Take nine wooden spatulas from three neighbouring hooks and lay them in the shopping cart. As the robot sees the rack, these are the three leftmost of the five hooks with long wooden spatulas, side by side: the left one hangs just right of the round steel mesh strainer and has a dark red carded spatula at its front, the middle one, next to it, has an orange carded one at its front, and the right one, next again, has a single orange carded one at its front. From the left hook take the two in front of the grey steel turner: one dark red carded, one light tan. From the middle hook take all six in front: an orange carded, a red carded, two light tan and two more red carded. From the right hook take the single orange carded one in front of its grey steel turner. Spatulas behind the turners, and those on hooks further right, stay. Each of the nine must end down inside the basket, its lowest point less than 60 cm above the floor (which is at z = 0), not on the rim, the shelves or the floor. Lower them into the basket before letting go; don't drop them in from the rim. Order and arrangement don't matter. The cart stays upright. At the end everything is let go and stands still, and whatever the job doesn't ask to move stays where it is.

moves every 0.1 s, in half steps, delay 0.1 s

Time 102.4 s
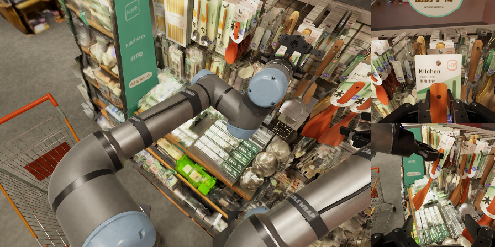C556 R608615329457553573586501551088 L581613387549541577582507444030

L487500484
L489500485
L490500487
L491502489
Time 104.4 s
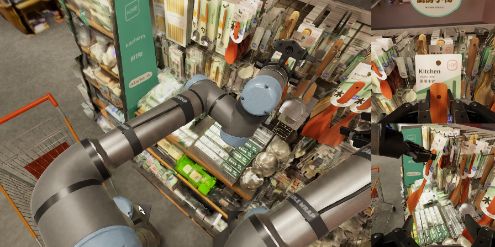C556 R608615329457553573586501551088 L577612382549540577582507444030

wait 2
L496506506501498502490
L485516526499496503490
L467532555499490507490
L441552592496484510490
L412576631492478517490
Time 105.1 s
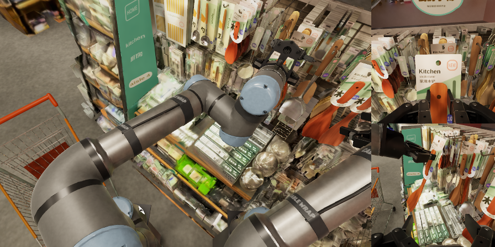C556 R608615329457553573586501551088 L575614384548541578583507445030

L379598665489472520490
L341620694484466524490
L367598657486474519490
L335612670483470520490
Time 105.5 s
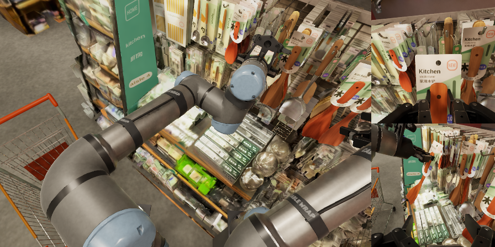C556 R608615329457553573586501551088 L562624402536547580588512454030

L298628679479464522490
L331606644484470518490
L285626659478464520490
L333596614484474513490
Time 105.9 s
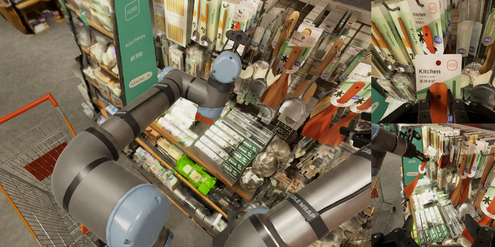C556 R608615329457553573586501551088 L542638422521556580592517465030

L281620628478468516490
L327594595483476512490
L264622609475466513490
L314596579481474510490
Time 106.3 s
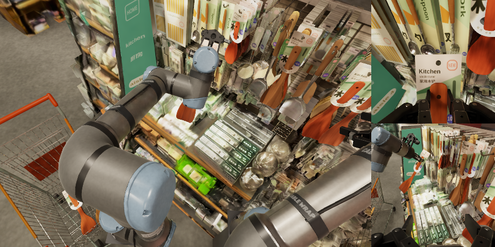C556 R608615329457553573586501551088 L522649435509562578594520474030

L246626586472466512490
L301598563480474509490
L233628561471464508490
L290600542478472505490
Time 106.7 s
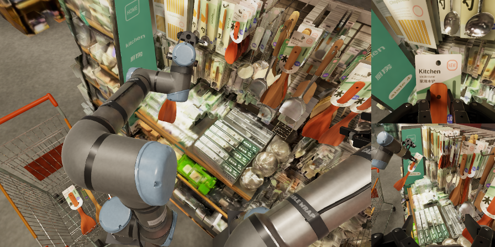C556 R608615329457553573586501551088 L493663446495570571596522485030

L223630533470464506490
L285600520477472503490
L218630502468464503490
L283600495477472501490
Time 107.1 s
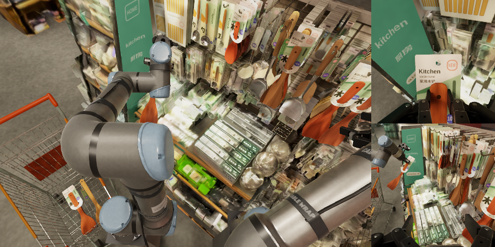C556 R608615329457553573586501551088 L464677451484577562597524495030

L220628471469464498490
L284598472478472499490
L228626442470464495490
L292596449476472495490
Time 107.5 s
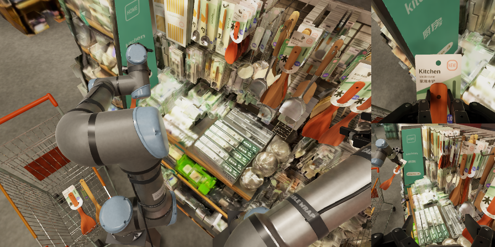C556 R608615329457553573586501551088 L434690449477583551597524506030

L242622414470464491490
L305594429477472492490
L260618391473464488490
L318590410481472491490
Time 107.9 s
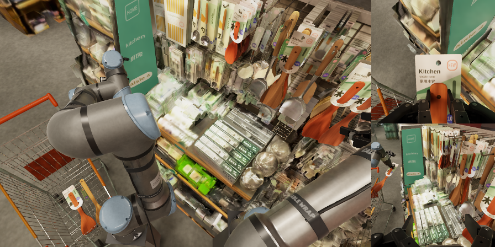C556 R608615329457553573586501551088 L406703441473589538596523516030

L280612372477464486490
L334586397482472488490
L306604356478466483490
L354580386483474486490
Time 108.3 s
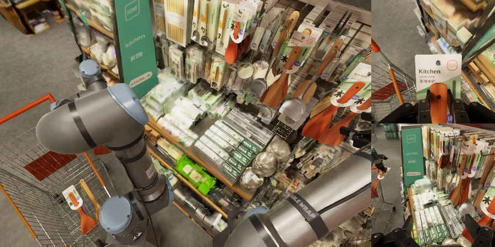C556 R608615329457553573586501551088 L382714428473593526594520527030

L331598348481468482490
L323610312479462476490
L357590343483468481490
L355598318484464477490
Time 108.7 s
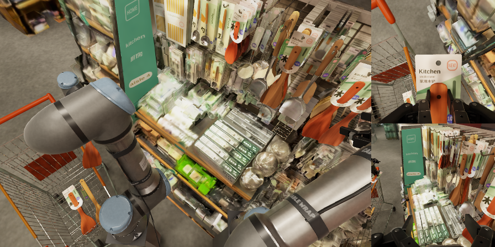C556 R608615329457553573586501551088 L362726411477596515591516538030

L366598303485462474490
L398578341489470479490
L405580327491468478490
L418578326492470477490
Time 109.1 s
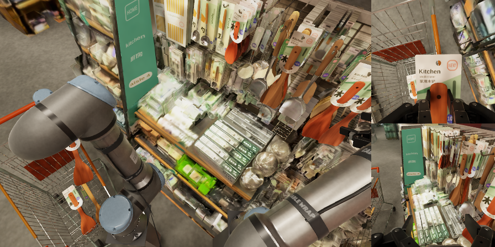C556 R608615329457553573586501551088 L346737390485599506586510550030

L427578323492468477490
L437574327494470476490
L450564345495472478490
L464552374497478482490
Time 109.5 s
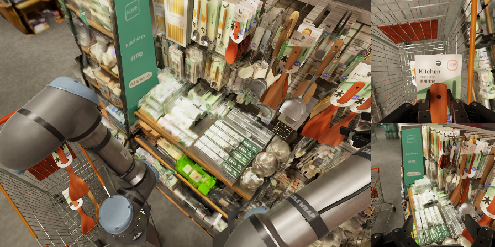C556 R608615329457553573586501551088 L337745369493600501580504560030

L476538408499484487490
L486524441499490492490
L492514466500494496490
L497508482
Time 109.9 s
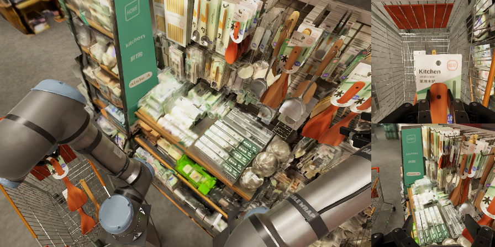C556 R608615329457553573586501551088 L333750357499600500575501566030

L498506490
L500504496
L499504498
hold
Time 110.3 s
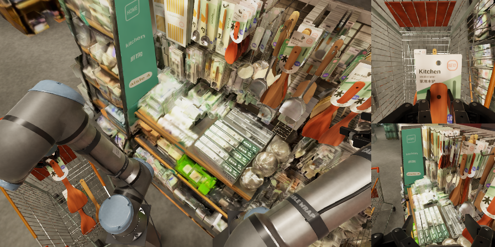C556 R608615329457553573586501551088 L333751356500600500574500567030

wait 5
L496504502
L484526504
L470558511499500498490
L453598518498500496490
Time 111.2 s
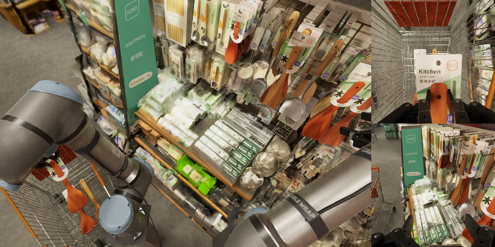C556 R608615329457553573586501551088 L332752356500600500574500567030

L440642523498500494490
L434688528499500492490
L436730527499500492490
L446766527498500490490
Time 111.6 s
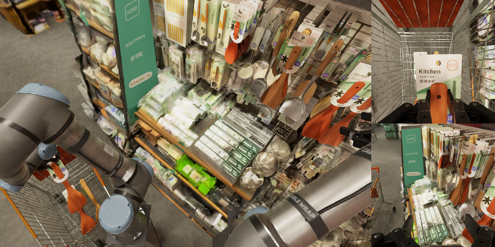C556 R608615329457553573586501551088 L325768358502600500574499567030

L465714519499500494490
L480734515499500492490
L497750508499500492490
L514774503499500492490
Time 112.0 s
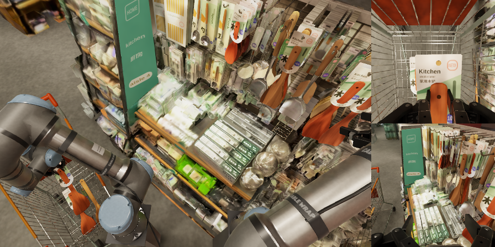C556 R608615329457553573586501551088 L320796360506600499574496567030

L518720501499500494490
L531724496
L544716492499500494490
L552710489
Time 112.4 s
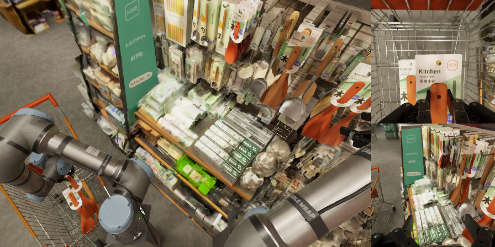C556 R608615329457553573586501551088 L321825361508600499574494567030

L555690487
L547648489
L535598491
L523556497
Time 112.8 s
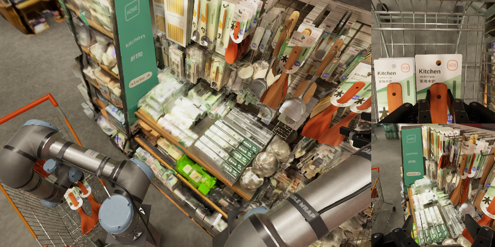C556 R608615329457553573586501551088 L327848359510599499574493567030

L513528499
L507514501
L504506500
L503504501
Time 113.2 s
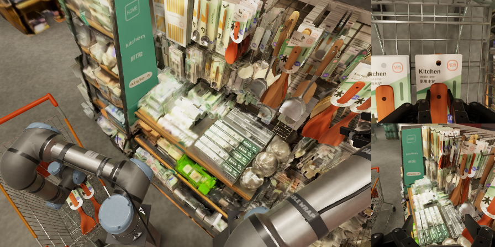C556 R608615329457553573586501551088 L329853359510599499574493567030

hold
hold
hold
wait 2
L500498500499500498514
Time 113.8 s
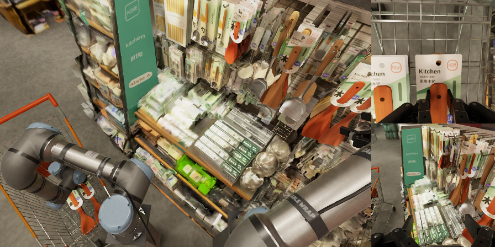C556 R608615329457553573586501551088 L329853359510599499574493567030

L500500500499500498514
L500500500499500498514
L498500501499500498514
L498498501500500500511
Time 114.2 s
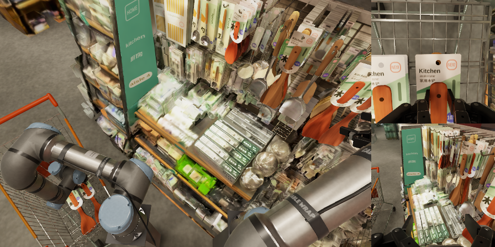C556 R608615329457553573586501551088 L330853359511599498574493567038

hold
hold
hold
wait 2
L496490500
